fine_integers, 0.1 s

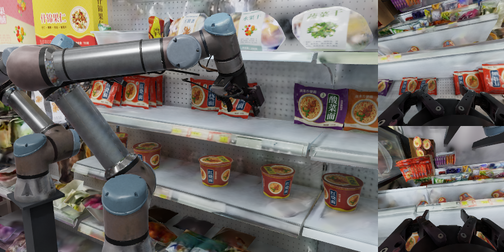R 405 -382 412, 52 7 -85, -11 99 2, 88. L 373 241 448, 83 2 -55, -2 100 0, 88. Camera -473 -996 632, 70 68 -24, 70 -72 0
40472,-38155,41183,-1369,25849,605,8760,37272,24055,44829,-196,21565,114,8753

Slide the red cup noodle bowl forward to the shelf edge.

44244,-38951,29846,-3556,24397,2280,8760,37272,24055,44829,-196,21565,114,8753
